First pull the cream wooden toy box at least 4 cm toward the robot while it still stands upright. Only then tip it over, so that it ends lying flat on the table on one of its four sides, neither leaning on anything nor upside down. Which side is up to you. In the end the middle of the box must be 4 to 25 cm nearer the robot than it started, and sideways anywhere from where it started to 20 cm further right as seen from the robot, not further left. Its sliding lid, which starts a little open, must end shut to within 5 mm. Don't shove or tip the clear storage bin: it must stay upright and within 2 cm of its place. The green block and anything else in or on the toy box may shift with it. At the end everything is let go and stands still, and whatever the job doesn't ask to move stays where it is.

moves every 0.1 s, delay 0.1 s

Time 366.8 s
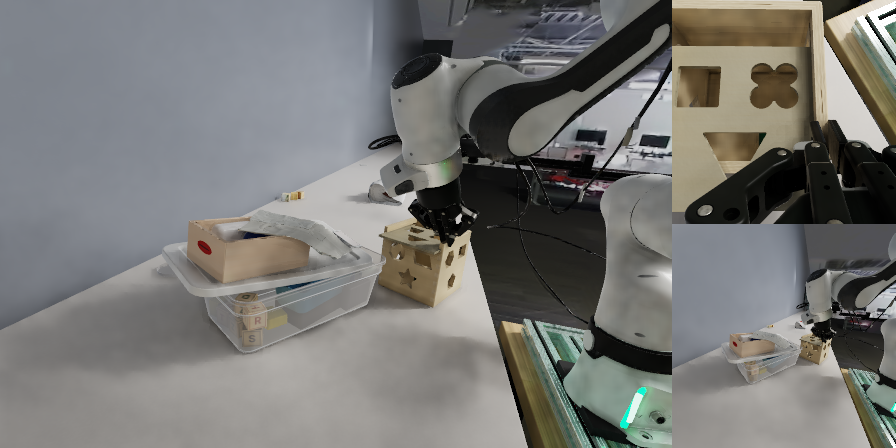C517 R563561418539582541574498433010e644452374

R516481517485500513491
R522478521480499517491
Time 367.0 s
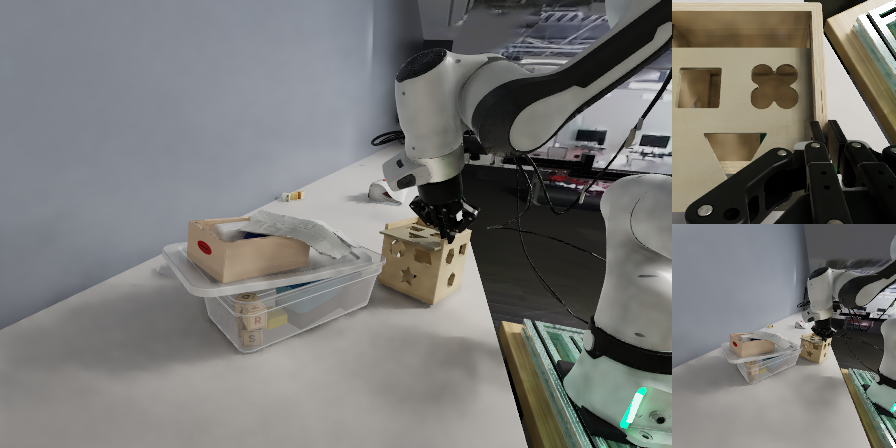C517 R564559420536586537574498433010e649453374

R526477523478499520491
R528480524477498521491
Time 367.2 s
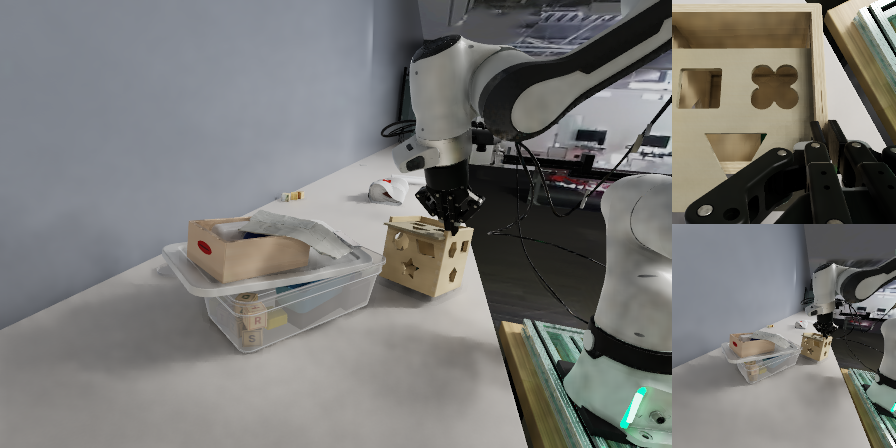C517 R568555424530591528574497432010e658456374

R528482524477498522491
R526486524477497523491
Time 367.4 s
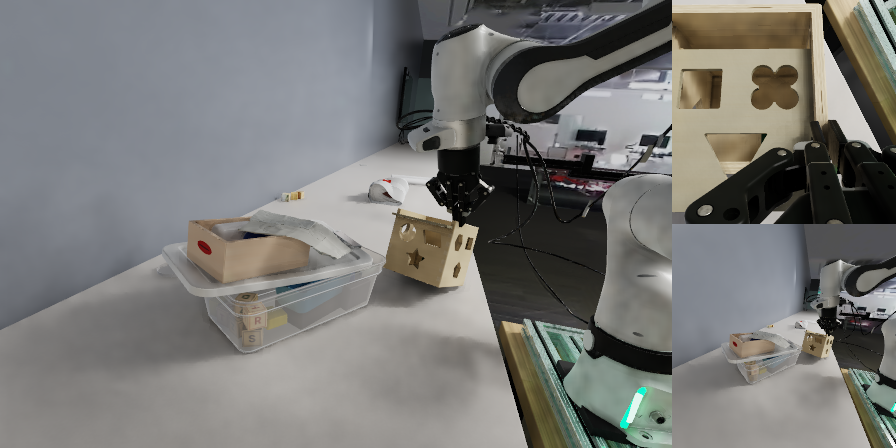C517 R573553429521596518573496432010e667460373

R524489524477497523491
R523492526477497523491
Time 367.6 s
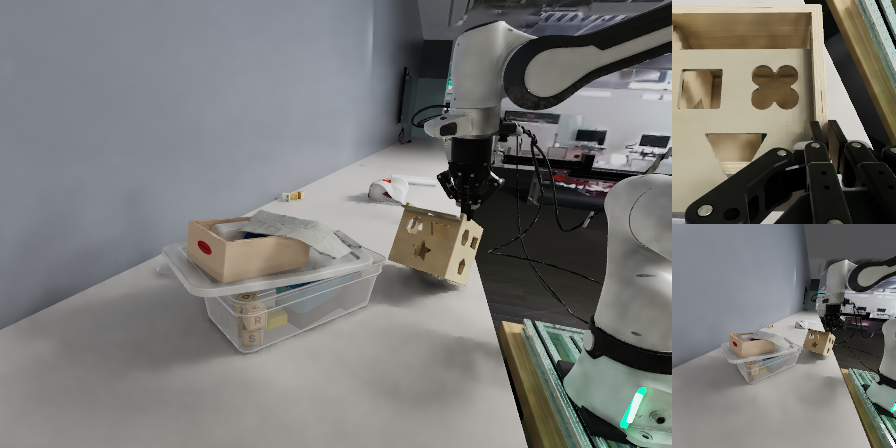C517 R579551434509599505574497433010e676465372

R523495527478498523491
R522498528477498523491
